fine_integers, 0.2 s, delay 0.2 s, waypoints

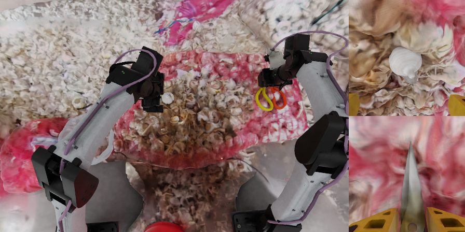R 508 -396 126, 31 0 -95, 1 -100 1, 25. L 452 25 175, 28 -28 -92, 95 -9 31, 76. Camera 143 -4 789, 34 -2 -94, -7 -100 0
50786,-39650,12557,30985,120,4925,2459,45156,2514,17524,20642,17970,348,7634

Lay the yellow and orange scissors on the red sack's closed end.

50183,-39514,12482,31149,354,4454,0,45149,2534,17471,20643,17973,344,7494
